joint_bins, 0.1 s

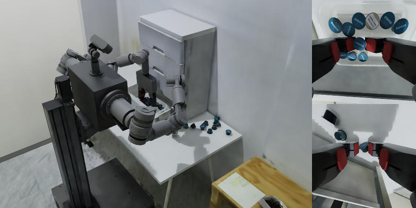R joints 161 -105 33 54 53 -96 -58, 493 -80 24, 8 16 -98, -89 -42 -14, 36. L joints -139 -92 142 -85 -36 114 -63, 483 242 40, 6 2 -100, 2 -100 -2, 3. Camera -550 -1267 1316, 49 67 -56, 81 -59 0

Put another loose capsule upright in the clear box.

128 128 128 128 128 128 128 56 125 126 127 137 128 126 129 0
